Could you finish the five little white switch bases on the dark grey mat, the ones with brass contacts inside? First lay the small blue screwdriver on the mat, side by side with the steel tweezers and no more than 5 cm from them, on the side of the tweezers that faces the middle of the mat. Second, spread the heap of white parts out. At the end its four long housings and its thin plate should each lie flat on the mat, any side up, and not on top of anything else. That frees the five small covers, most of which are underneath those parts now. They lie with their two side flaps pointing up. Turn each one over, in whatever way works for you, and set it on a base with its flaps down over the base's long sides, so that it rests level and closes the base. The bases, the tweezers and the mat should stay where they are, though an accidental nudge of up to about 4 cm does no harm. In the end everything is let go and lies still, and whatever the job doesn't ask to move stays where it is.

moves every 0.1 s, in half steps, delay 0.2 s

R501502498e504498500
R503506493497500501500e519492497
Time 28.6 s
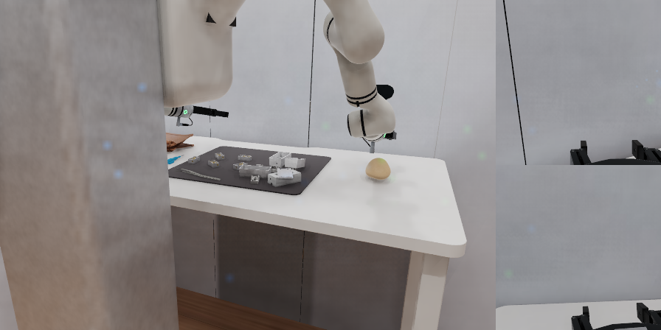C516 R594555512541528587591497458062e542490415 L474546569563521575576503435062e416489473

R506504491e535486494
R506492496e546478493
R500482504501500498500e551474492
R504474510e530484495
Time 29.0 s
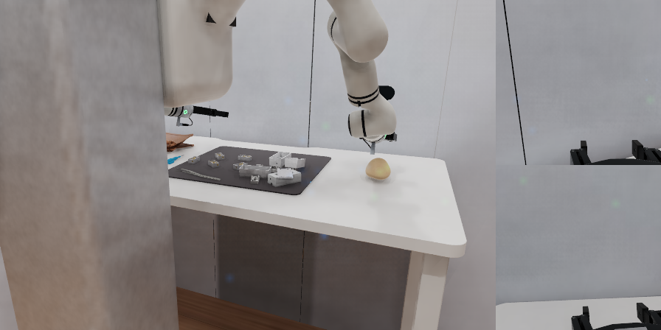C516 R593556511541529587591496459062e544489415 L474546569563521575576503435062e416489473

R505486504e512494496
hold
hold
hold
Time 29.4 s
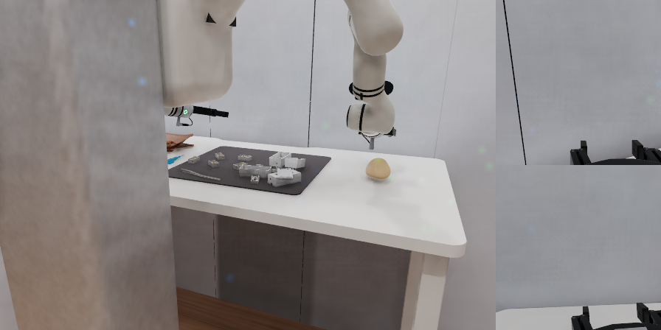C516 R593553513541528587591497458062e551485413 L474546569563521575576503435062e416489472

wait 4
R486494486492502503500 L502484501486502499500
R478488485491500505500 L502484501486502499500
R473470476488500513500 L499468497486502503500e452526457
R486474475487502506500 L500482494484504502500
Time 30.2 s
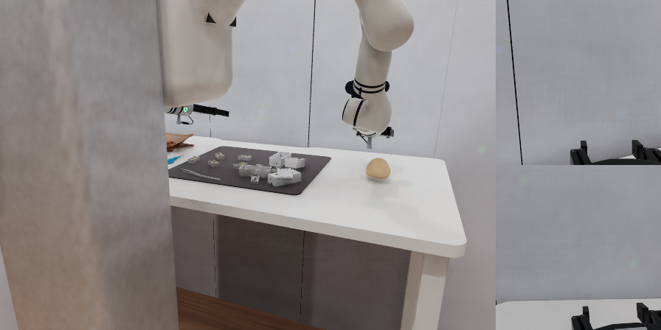C516 R590553511540532586591495459062e556482411 L474545569564525572575498434062e414492469

R473472472485502511500 L493472497484506507500
R464474462478504511500 L492470493473504504500
R467478476487502510500 L490470498486504507500
R471478475486502509500 L488472491484506509500e427442548
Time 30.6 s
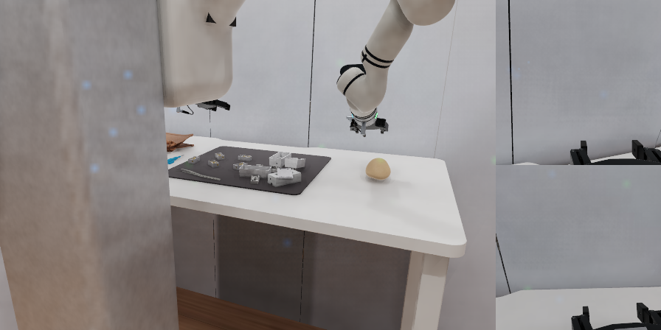C516 R583549505538545581591495459062e567473407 L476540567566536566574484434062e403492467

R459482462477502510500 L491472479471508508500
R466480478486500507500 L488470493487508510500
R468482478486500507500 L490470487489508511500
R455488463478502511500 L495478464473506509500
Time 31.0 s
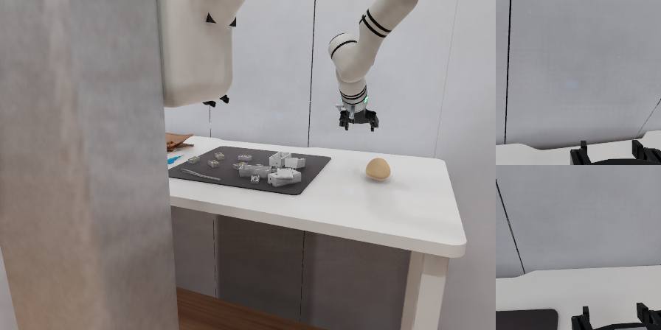C516 R575546499535558574591497459062e572462408 L474535564567548556572475436062e389481476

R462484476486500507500 L496474479486508509500
R467486476484500507500 L493476474485506511500
R455490461478502511500 L491484451471506512500
R460486477486500507500 L494480467485508511500
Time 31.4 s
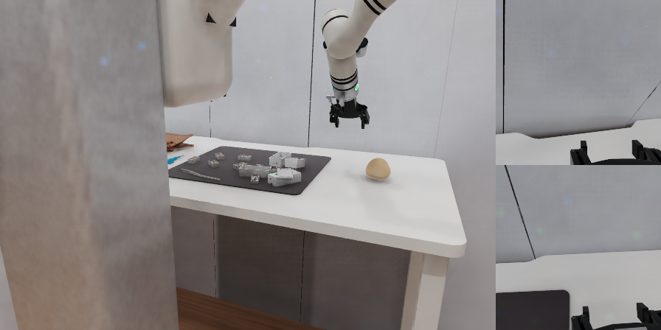C516 R567544492531569566591497459062e574455411 L473531559566559546572468438062e383469482

R464488477484500507500 L494484461483504510500
R454490464479500509500 L491490436476504516500
R460488475486498507500 L493488452483506515500
R466490478486500507500 L493492452488506514500
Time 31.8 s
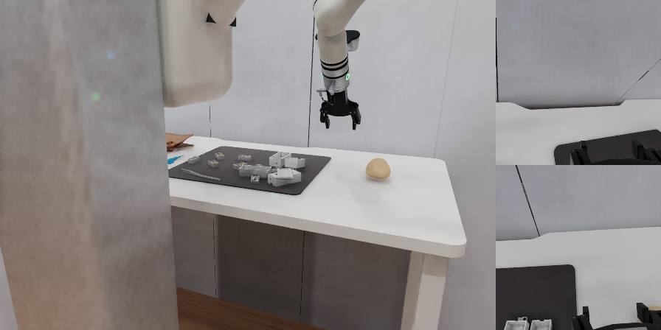C516 R558543485526579555591498459062e573447416 L472528549562571532573463442062e381459486

R462492470482502508500 L492498434483502517500
R459488473484500509500 L492496434484504519500
R466490478487498506500 L493498437488504519500
R471492480489500506500 L494502433489502522500
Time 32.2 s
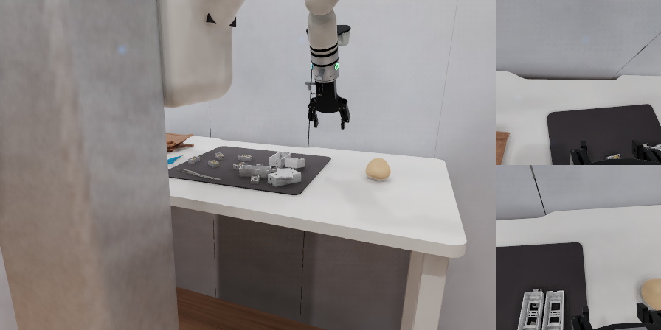C516 R549541478521587544591499459062e572441420 L470528536554582521576464446062e381451489

R471492480489500506500 L495504427489502522500
R483494489492500503500 L499498459495504513500
R484494491495500502500 L497504458497502514500
R484496487492500503500 L495510442494498519500
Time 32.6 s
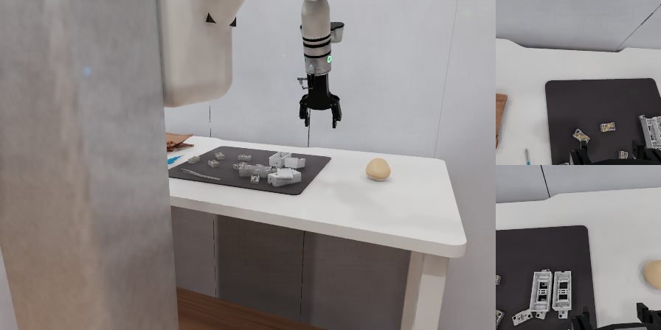C516 R543540474517591537591499459062e570437422 L469528523542590513580470448062e385445492

R483496484491500505500 L500510431494502521500
R481494488491502505500 L502510436494500519500
R482494486492500503500 L502512436496500520500
R481494488492500503500 L504512446497500518500
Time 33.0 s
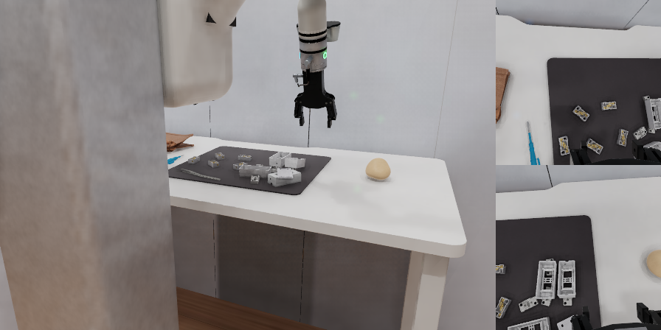C516 R540539471514594531591500459062e569435423 L467530512530595510585478452062e391442494

R481494484490500504500 L507510455499502514500e544512509
R482492486491500505500 L503508465500500511500e536514506
R483494489492502503500 L505508465501498509500
R485494490490502503500 L504508469500498511500
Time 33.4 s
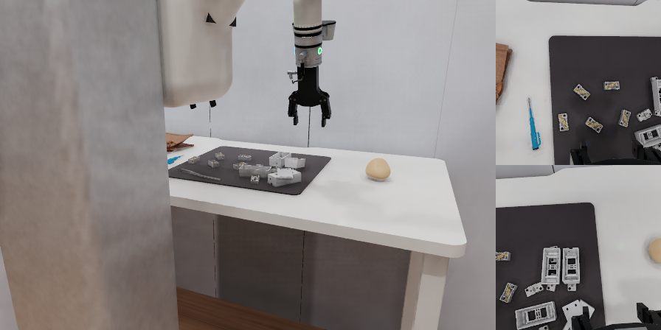C516 R535538468511596525592500460062e568432425 L467533502518598508588488454062e400443497

R485494490490500503500 L504508469498500510500
R491496494 L503504482
R493498495497500501500 L501506486500500504500
R492500493497500503500 L500506485501498507500
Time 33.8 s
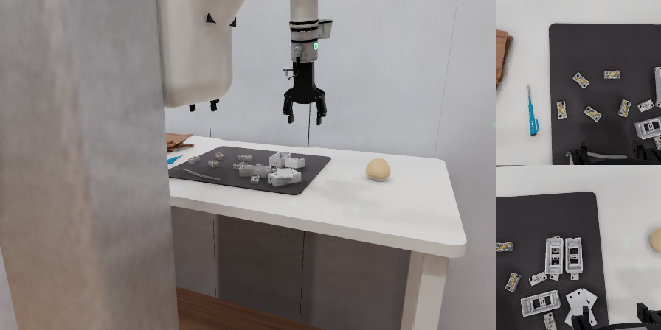C516 R532537465509598519591500459062e567431426 L468534496512599508590493456062e406444498

R495500496 L502504484
R497498497496502500500 L503502488
R495498496495502502500 L500504489500498504500
R491498496495500502500 L500504489
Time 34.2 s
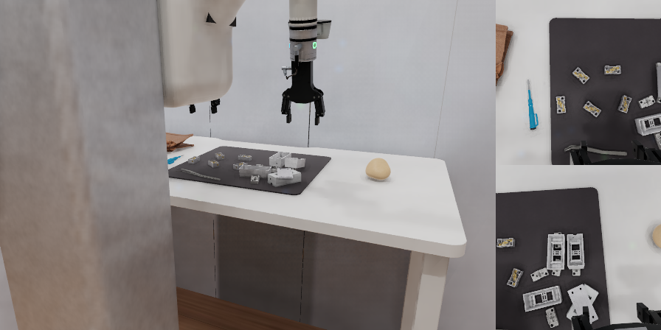C516 R531537464507598517591500459062e566430427 L468535493508599509590496457062e410445498

R491498494495500502500 L503504488
R491498494492500503500 L500504489500498504500
R492498493490500504500 L500504489
R497498497495502502500 L500502494
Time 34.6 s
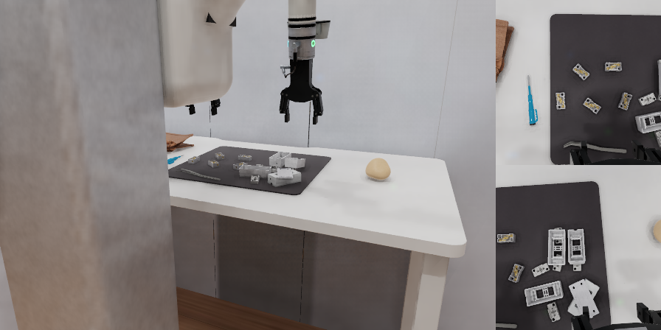C516 R530536463506599513591500459062e566430427 L468536491506599509591498459062e412445498

hold
hold
hold
hold
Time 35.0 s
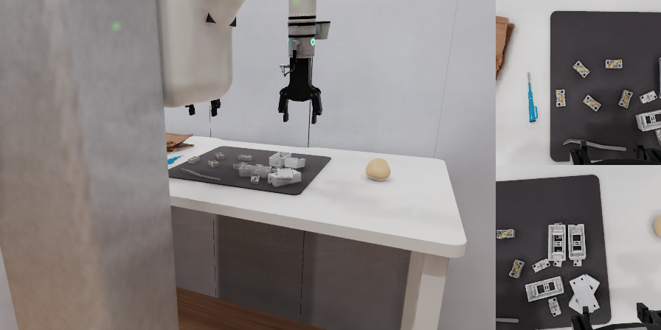C516 R529536463504599510591500459062e566430427 L468536490505599509591499459062e413446498

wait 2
L486516514499498502500
L470532527
L457542537499494502462
L456542540497494501462
L457542539497496501475
L456542540497494501493
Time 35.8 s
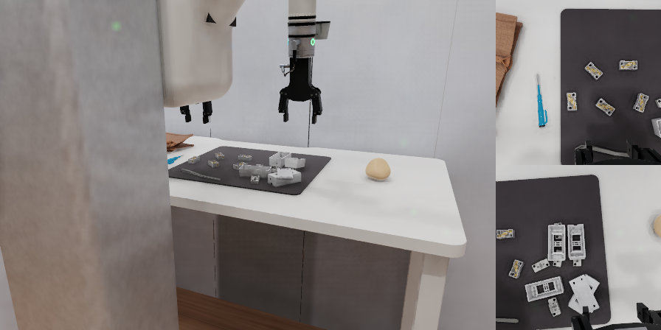C516 R529536463504599510591500459062e566430427 L463542495504600509591500459041e408448497

L456544540497494501500
L463536533500494500500
L465532527497494501500
L467532530
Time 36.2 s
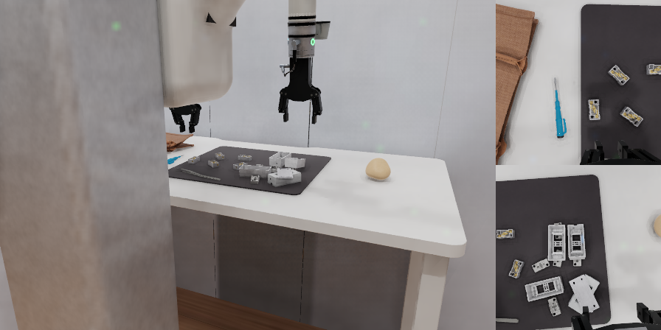C516 R529536463504599510591500459062e566430427 L454551503503600507592500461025e401451496

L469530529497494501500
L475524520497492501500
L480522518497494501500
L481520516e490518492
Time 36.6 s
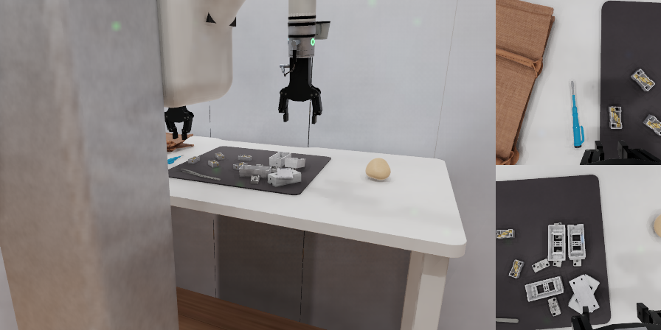C516 R529536463504599510591500459062e566430427 L448556509502600506593501464025e398454495

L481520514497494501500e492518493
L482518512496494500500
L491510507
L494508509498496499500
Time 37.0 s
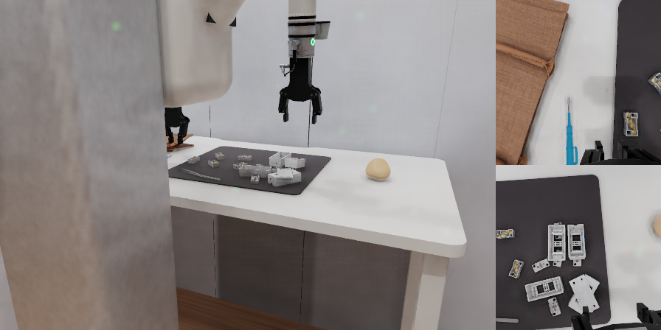C516 R529536463504599510591500459062e566430427 L444561513500600504594501466025e397456494

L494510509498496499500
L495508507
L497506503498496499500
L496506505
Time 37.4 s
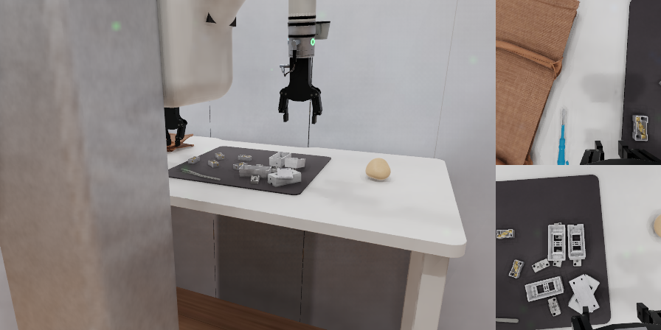C516 R529536463504599510591500459062e566430427 L442562514500600503595501468025e397457493

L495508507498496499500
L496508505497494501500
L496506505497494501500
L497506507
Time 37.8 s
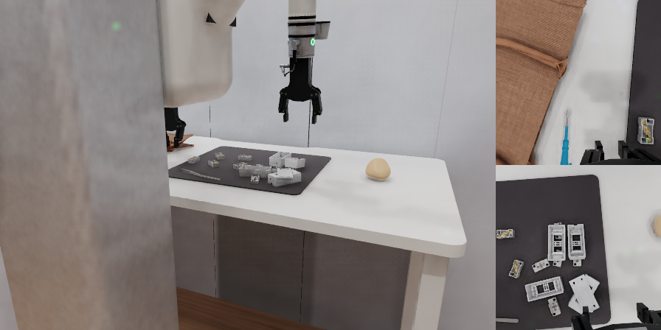C516 R529536463504599510591500459062e566430427 L441564515499600502595501470025e397458493

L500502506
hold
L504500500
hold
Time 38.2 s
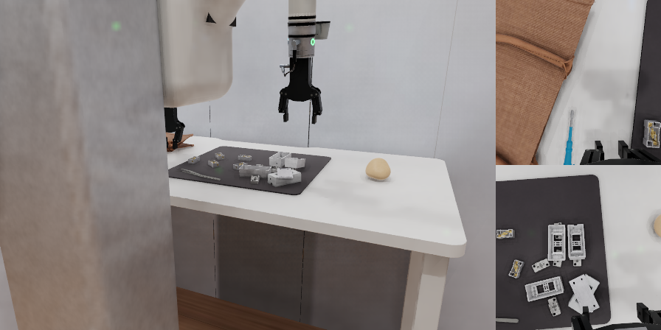C516 R529536463504599510591500459062e566430427 L440565516498600501596502471025e397459493

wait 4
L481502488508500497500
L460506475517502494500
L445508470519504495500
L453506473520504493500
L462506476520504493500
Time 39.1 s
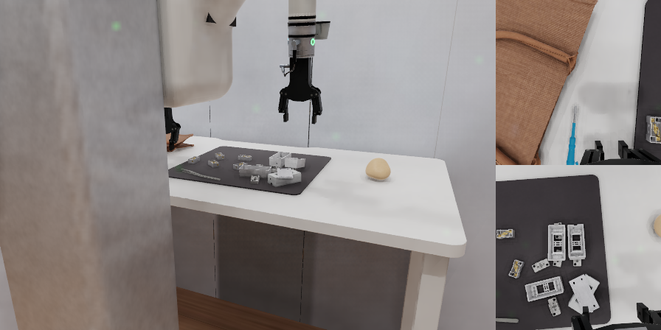C516 R529536463504599510591500459062e566430427 L435565513503599512596500471025e388458490

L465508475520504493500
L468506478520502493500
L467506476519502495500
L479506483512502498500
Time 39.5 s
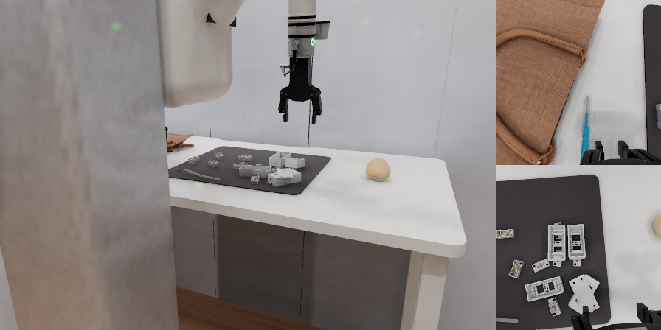C516 R529536463504599510591500459062e566430427 L430566510509596526595499470025e377460483

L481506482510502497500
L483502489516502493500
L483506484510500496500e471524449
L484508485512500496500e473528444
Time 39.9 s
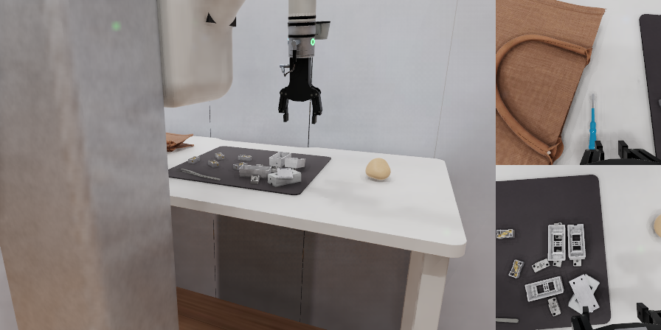C516 R529536463504599510591500459062e566430427 L426566508514591539595499468025e368464473

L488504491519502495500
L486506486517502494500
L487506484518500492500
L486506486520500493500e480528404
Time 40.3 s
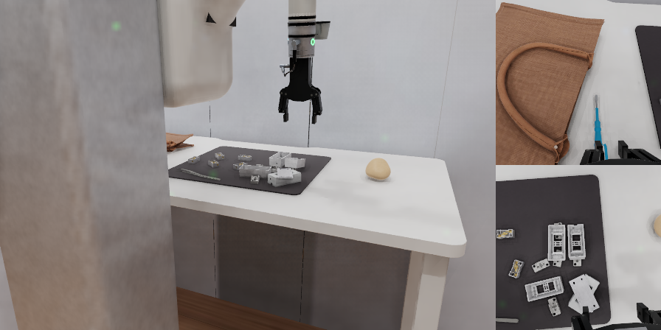C516 R529536463504599510591500459062e566430427 L425566507518586548594500466025e363469462

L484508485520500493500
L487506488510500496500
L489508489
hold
